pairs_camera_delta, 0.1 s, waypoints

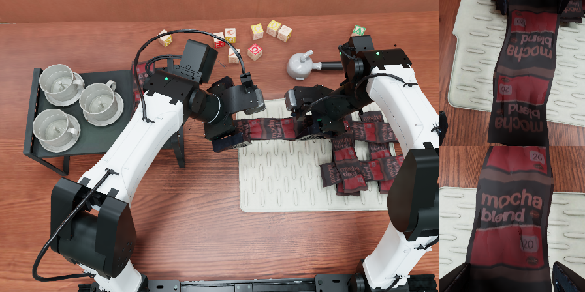R 182 -46 816, -57 37 74, -9 -92 38, 57. L 46 -53 783, 63 18 75, 15 92 -35, 100. Camera 895, -3 -35 -94

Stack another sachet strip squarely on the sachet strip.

R: position x=-20 y=-9 z=-14 rotation rx=+1.4 ry=-3.3 rz=+0.2 grip=-40 | L: position x=+15 y=+9 z=+9 rotation rx=-0.7 ry=+1.7 rz=+1.3 grip=+1
